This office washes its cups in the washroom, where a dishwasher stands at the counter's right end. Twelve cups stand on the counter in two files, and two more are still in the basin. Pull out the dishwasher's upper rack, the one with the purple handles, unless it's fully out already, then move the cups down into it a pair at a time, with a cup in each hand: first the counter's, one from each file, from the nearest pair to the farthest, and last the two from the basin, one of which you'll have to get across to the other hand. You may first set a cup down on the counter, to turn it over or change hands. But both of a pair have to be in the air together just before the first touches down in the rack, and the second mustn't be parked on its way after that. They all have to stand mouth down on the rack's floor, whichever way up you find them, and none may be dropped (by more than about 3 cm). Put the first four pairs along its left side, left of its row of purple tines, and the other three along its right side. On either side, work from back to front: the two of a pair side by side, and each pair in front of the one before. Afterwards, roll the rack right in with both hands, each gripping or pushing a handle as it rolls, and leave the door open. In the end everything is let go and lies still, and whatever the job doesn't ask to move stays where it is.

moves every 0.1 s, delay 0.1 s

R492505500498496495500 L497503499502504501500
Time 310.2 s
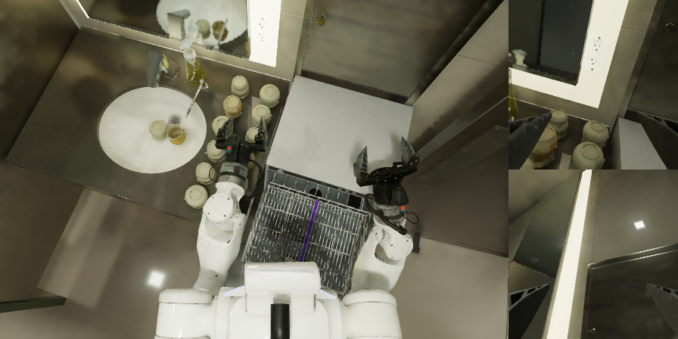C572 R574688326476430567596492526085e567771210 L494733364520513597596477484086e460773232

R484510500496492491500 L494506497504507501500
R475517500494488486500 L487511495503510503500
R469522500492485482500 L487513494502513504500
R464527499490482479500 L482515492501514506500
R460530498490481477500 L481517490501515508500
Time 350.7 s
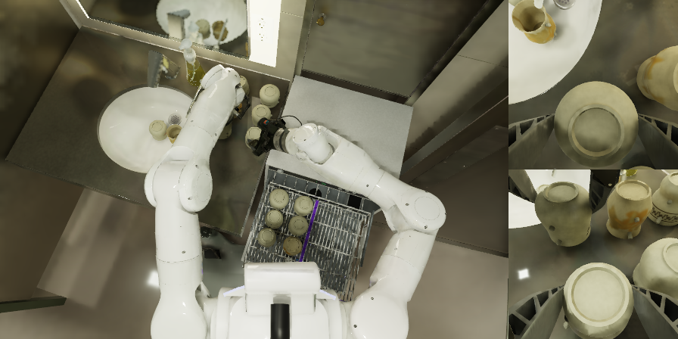C572 R496769368444571542560500580050e599712286 L470769376488599512573501568072e459672295

R506469497500500500492e507477499 L502473500499492488490
R509472495500499499490e508475498 L501478499497487482490
R511475494500498498490 L503480499497485479490
R512477493499499498490 L503484499496483475490
R513479491499499497490 L503487498495481473490
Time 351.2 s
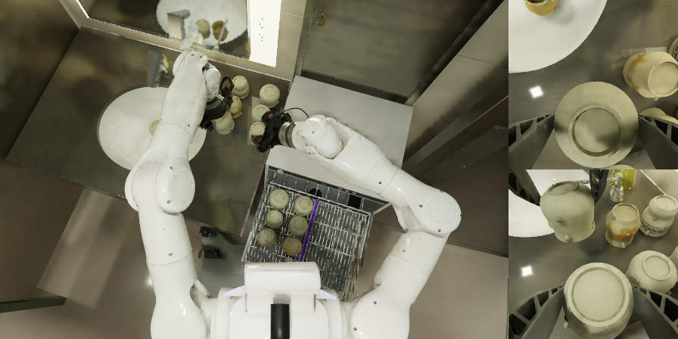C572 R501757364445574539559501581050e603703285 L472758375518598506553485584072e448672293

R514479490499499497490e509476493 L502490499494480471490
R515481489499499498490e510473491 L504491499493480470490
R517483489499499497490 L503494499492479470490
R518485487498498497490 L503495498492479470490
R518486486498498497490 L503497498491480470490
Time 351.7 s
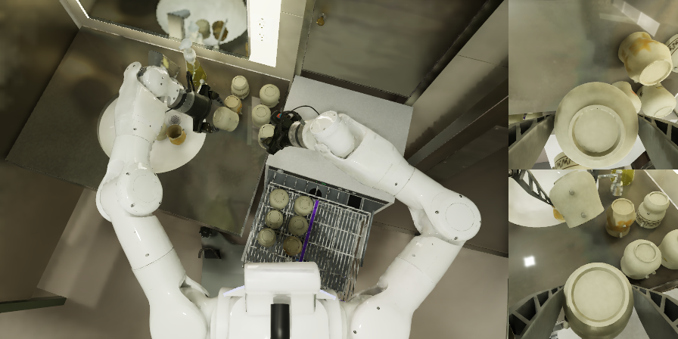C572 R508749358448578535557501582050e608694281 L474754374563577510507481598072e429681290

R520487486499499497490e511478486 L505497497491481470490
R519488485499500497490e512476485 L504498498491480470490
R520487485499500497490 L504498497490480470490
R521489484498500497490 L505500496489481470490e477515484
R521490483498500497490 L505499496489481470490e481513484
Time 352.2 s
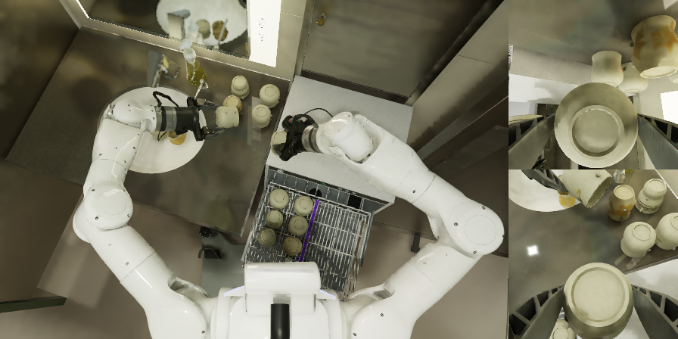C572 R518744349452582532556501583050e613686273 L475751375588538528467507594072e413691281

R521491483499500498490e512484481 L502502496488480471490
R521491483499500498490e512483479 L502502495488480471490
R522491483499500497490 L504499494488480471490
R521491482498500498490 L504497495487480471490
R522493481498500498490 L504497494487480472490e491503488
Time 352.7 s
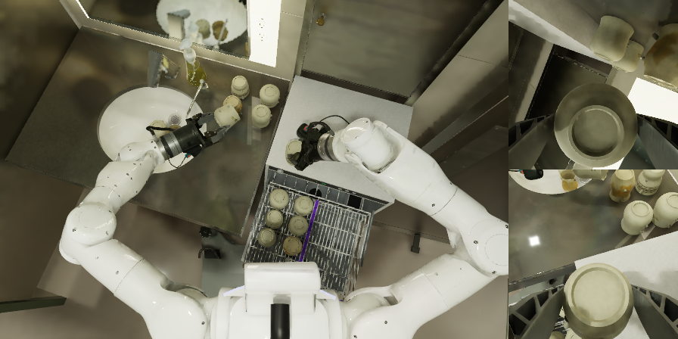C572 R529740340455585528556502583050e619681264 L474752374582503557449549570072e404698272

R523493482499501498490 L504496493487480472490e495499492
R523493482500501498490 L502498492485480474490
R522493481499501498490 L501498492484480474490
R522493481499501498490e506485472 L502494491483479474490
R522493482500502498490 L503493490483479474490e498496495
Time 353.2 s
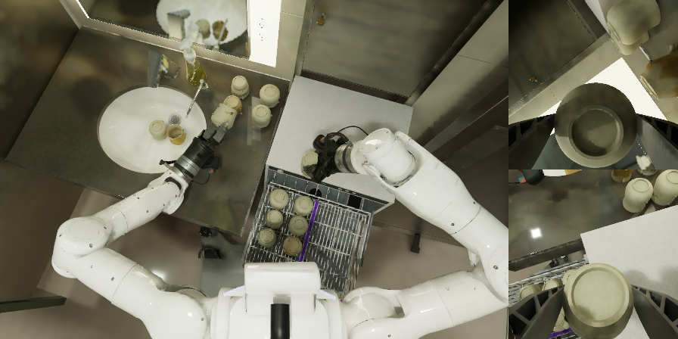C572 R540738330458587526557503582050e623675251 L472751372551493586460586531071e399700266

R522493483 L502491488482480475490e499491498
R521494481500502499490 L503490487481482477490
R521495482e503490470 L500488487479482477490
R520494482500502499490 L500485487478483477490
R520494483 L499482486478484477490e496485490
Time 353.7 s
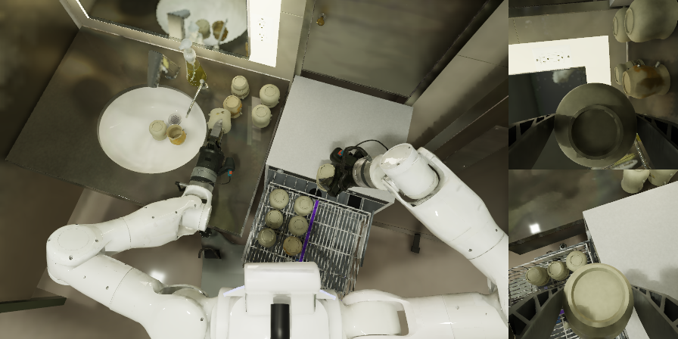C572 R550736320461588527560502580050e625671236 L470750366517517597497599483071e397697261

R519494482500502499490e501495470 L498481485477485478490e498483491
R519494482e499493468 L497479484478486478490
R519494484501503499490 L496479484478486478490
R518495484501503499490 L494480484478485478490
R516495484e497498470 L493478486479485477490
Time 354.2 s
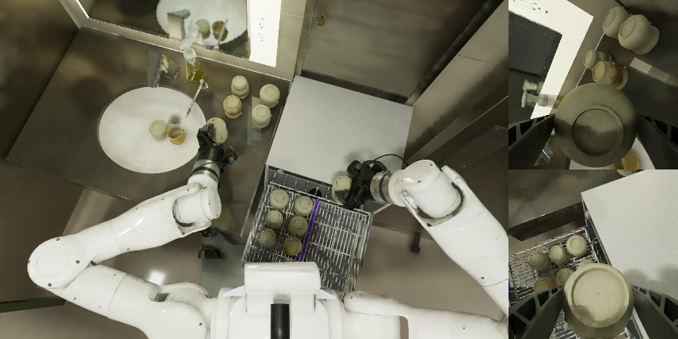C572 R560734311464589527563502577050e625671222 L468745356507557582542573446071e395691256

R516495485501502500490e492490468 L491479486480484478490e500480491
R516496486502503500490 L491480486481484478490e502471489
R514497487 L490481487482484480490
R513497488501502500490e481481471 L489483487483484481490
R512497490e476474473 L490485488485485483490
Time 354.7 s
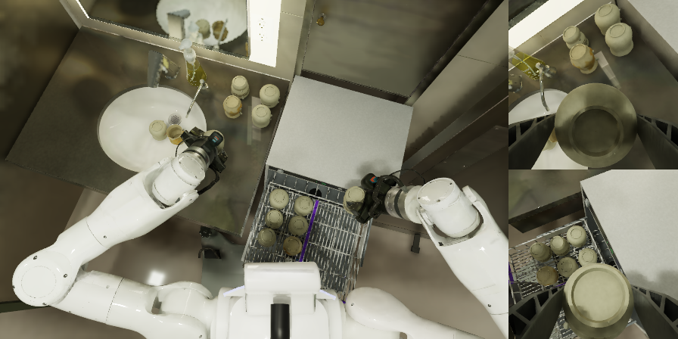C572 R566733304464589530565501576050e622669209 L467739346514579560575532441071e396683251

R512498490501502499490 L490487489486486485490
R508499492 L491490491488489488490
R506499494501502500490e483486486 L491491494491490491490
R503499497e485485491 L494495497496494495490
R502501499 L495498501
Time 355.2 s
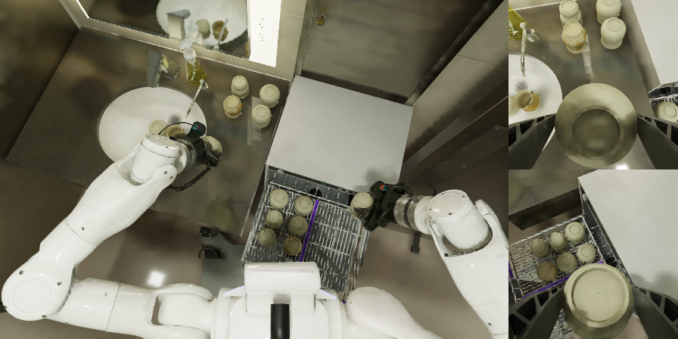C572 R571732300466588532568500574050e613661200 L464734340522587545589501454071e397675247

L497499501
hold
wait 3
Le501498500
L496499501e500499499
L493499501500498500490e499500497
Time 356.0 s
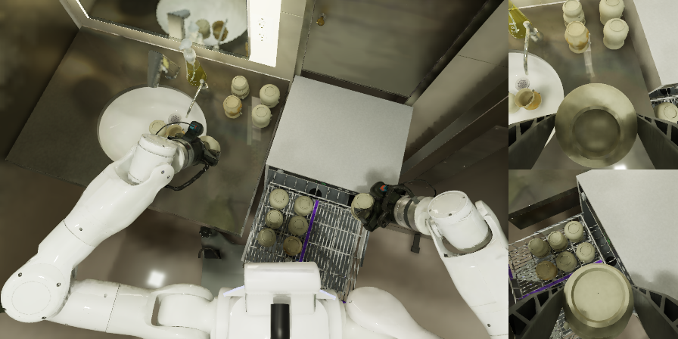C572 R571732300466588532568500573050e612659199 L463734340522587545589501454071e397675245

L490498501500497500490e498501495
L487498500501496499490e497502492
L484497500501496498490e496504489
L483498500501495498490e496505488
L482497500501494497490e496506488
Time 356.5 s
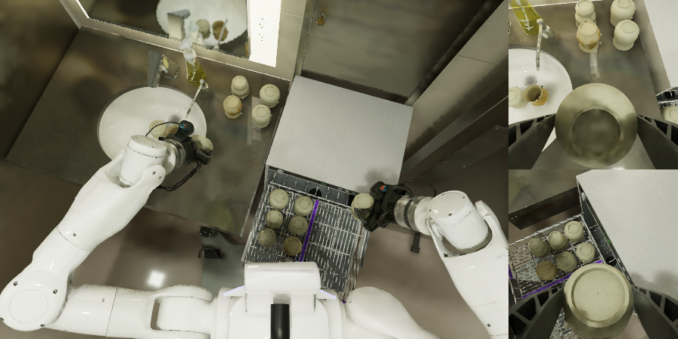C572 R571732300466588532568500573050e612659199 L456733341521586547592499461071e395676241

L481497499501494497490e496507486
L481498498501494496490e496508486
L482499498501494495490e495510486
L484500498500495495490e495512487
L486501498500495494490e495514488
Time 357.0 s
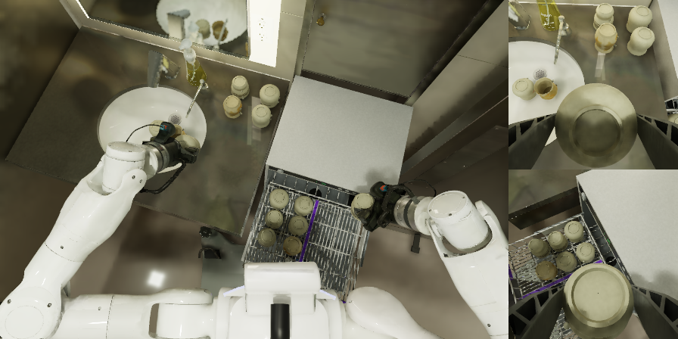C572 R571732300466588532568500573050e612659199 L447732340522584550595493470071e393681234

L488501498501495493490e495517488
L492502498501496493490e495519489
L497503499501497492490e496519492
L501504499500498492490e496520495
L506504500500499492490e497520498
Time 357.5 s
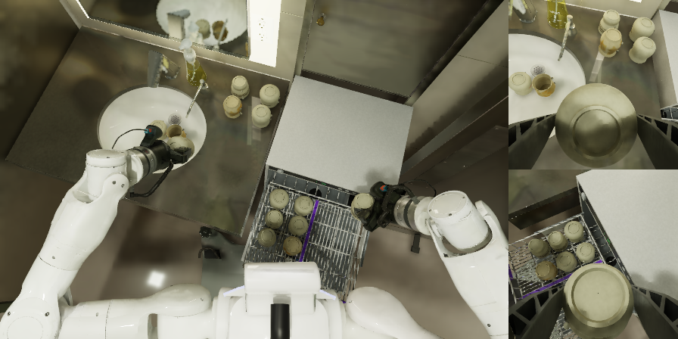C572 R571732300466588532568500573050e612659199 L444733339529580552595480476071e391689230

L510504501500500492490e497520501
L515504501500502492490e498519503
L519503501500503493490e498518506
L523503502500504493490e499517510
L527502502500505494490e500514512
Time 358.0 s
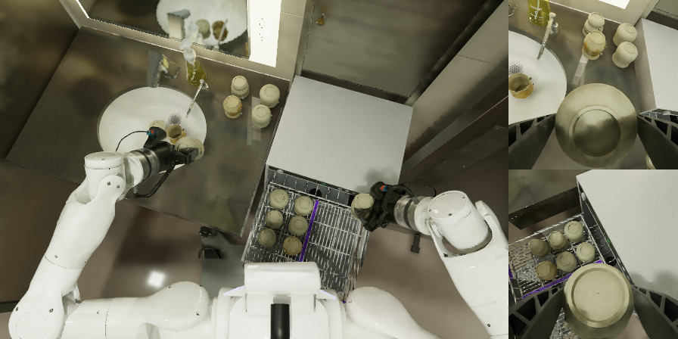C572 R571732300466588532568500573050e612659199 L452735340541575551591468473071e390698233

L529501502500506496490e500511515
L529500502500507497490e501508516
L530500500500508498490e501503517
L530500499500508500490e502499517
L528499499500508501490e503495518
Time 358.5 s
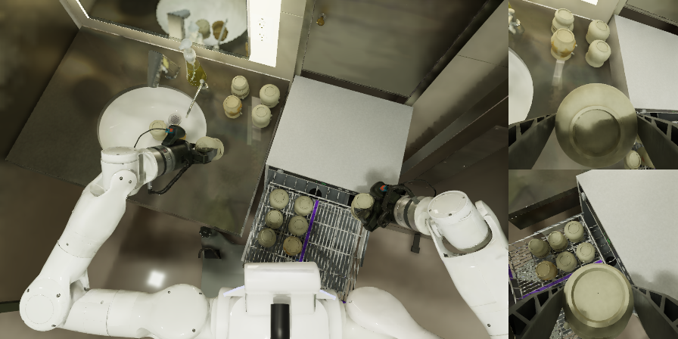C572 R571732300466588532568500573050e612659199 L467735340551573546586464463071e390702241

L525500498500508502490e503492517
L521501499500507504490e503490516
L518501499500506505490e504487516
L514501498500505506490e504485513
L509501499501504507490e504483510
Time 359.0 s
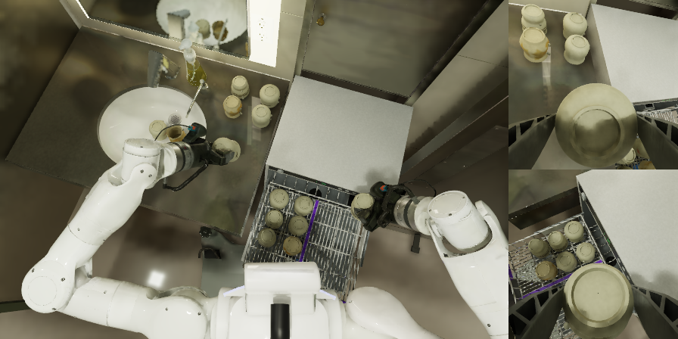C572 R571732300466588532568500573050e612659199 L477736339551576540583469453071e392697248

L504501499501503508490e504482508
L501502499501503508490e504481506
L497502500501502508490e504480503
L493501500500501508490e504480501
L490500501501500508490e504480499
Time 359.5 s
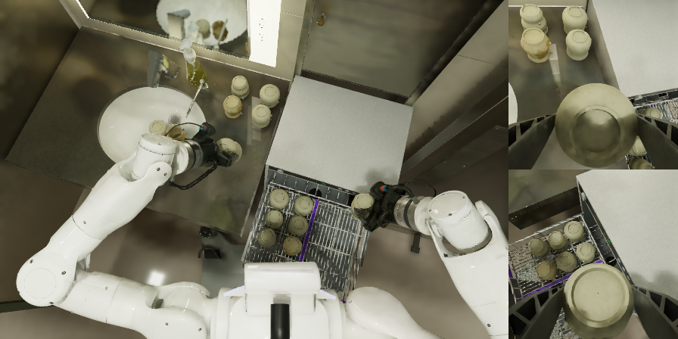C572 R571732300466588532568500573050e612659199 L477736339541582539584483449071e395687252

L487499502501499507490e504482497
L486499502501498507490e504483496
L485498502501498506490e504484495
L484498502501498506490e503486494
L485498502501498505490e503487494
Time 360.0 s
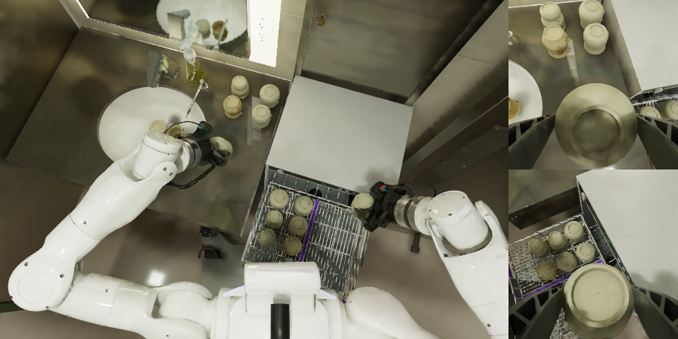C572 R571732300466588532568500573050e612659199 L470736340530586542587494451071e396679250

L485497502501497505490e503489495
L487497502501497504490e502491495
L490498501500498503490e502493496
L493499500e501495496
L495499501e500498497
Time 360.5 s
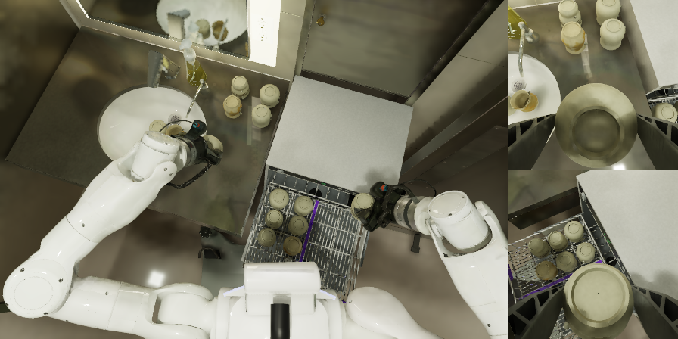C572 R571732300466588532568500573050e612659199 L465735341523587544589500454071e398674248

L497499501e500500498
hold
hold
hold
hold
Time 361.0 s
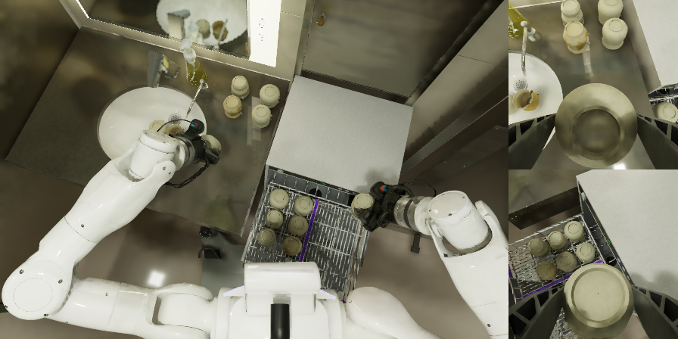C572 R571732300466588532568500573050e612659200 L464734341523587544589500454071e397674247

R498503499499497500490 L505505500504503502490
R497505497499494500490 L511510500508506504490
R495508496499491500490 L519516495509513505490
R494510495498489500490e500494511 L520517493509517506490e495510495
R491514494498487500490e501494515 L522519490509522506490e495510494
R492515493498487500490 L522520488509525507490
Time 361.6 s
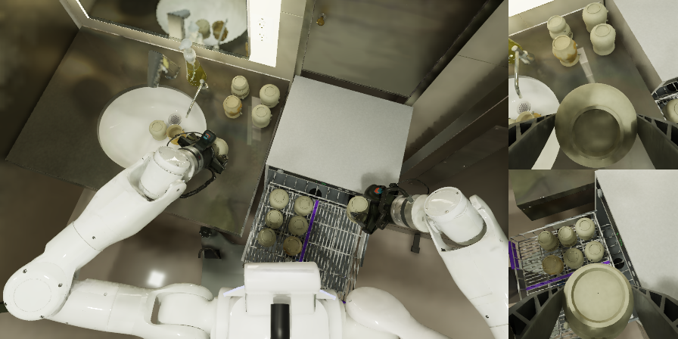C572 R568736298461589525556501583050e614659204 L470740341525581552577516438071e396678246

R490517491498485501490 L522522484508527507490
R489518490498484501490 L523523483508529508490
R488519489498483501490 L523524481508531508490e497506494
R488520488498483501490 L523524478508532508490
R488521488498482501490 L520522476508533508490
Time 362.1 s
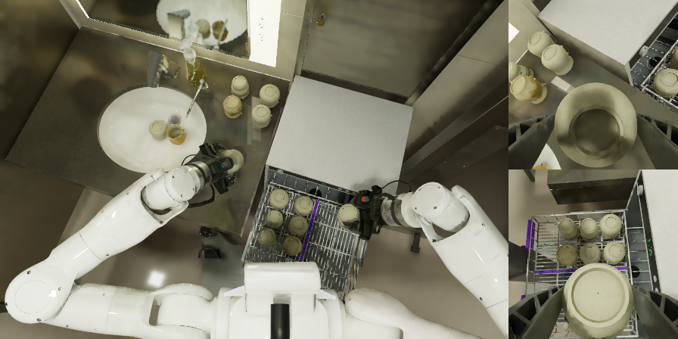C572 R561746293455589509528505596050e618661214 L481751333542577548528539412071e393684244

R488522487498482502490e506504524 L520521475508534507490
R487522486498482503490e506505523 L519521473508534507490
R488523484498483502490 L518521472507534508490
R487523483499483503490 L516521470507534508490
R487523482499482504490 L514520470507534508490
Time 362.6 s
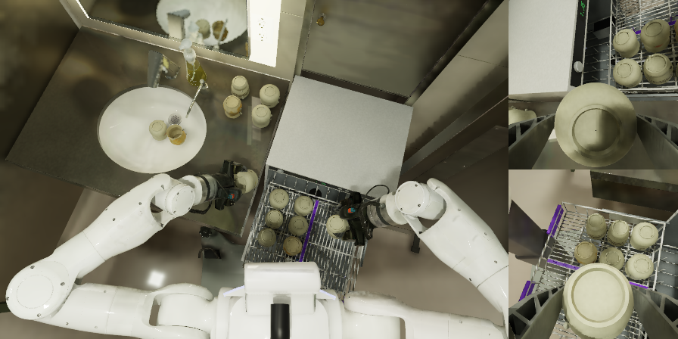C572 R555757286451587492496506600050e623665225 L491761320556578528467553422071e394682246

R487524481499482505490 L514520467506534508490
R488524482500483505490 L514519467506534509490
R488523481500484506490 L514518467506534509490
R488523480500484506490 L514517467506534509490
R488523479501484507490 L512517466505534509490
